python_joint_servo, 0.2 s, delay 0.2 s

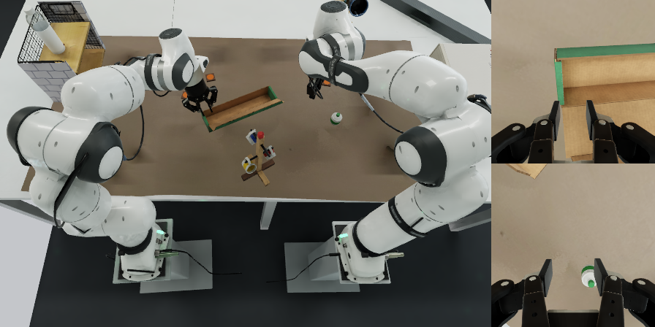R joints 30 -1 -10 -118 -3 114 -37, 493 -231 167, -7 -5 -100, 86 -51 -4, 50. L joints -1 -3 -26 -130 -18 125 -36, 446 178 104, -13 -20 -97, 42 -90 13, 31. Camera -203 21 1079, 40 0 -92, 1 -100 0
right.servo_j([0.525, -0.015, -0.179, -2.062, -0.045, 1.982, -0.643])
right.gripper.move(0.050)
left.servo_j([-0.012, -0.047, -0.450, -2.268, -0.308, 2.179, -0.634])
left.gripper.move(0.031)

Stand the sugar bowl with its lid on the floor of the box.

right.servo_j([0.472, -0.152, -0.252, -2.319, -0.067, 2.177, -0.998])
right.gripper.move(0.055)
left.servo_j([-0.015, -0.159, -0.392, -2.364, -0.620, 2.215, -0.312])
left.gripper.move(0.040)
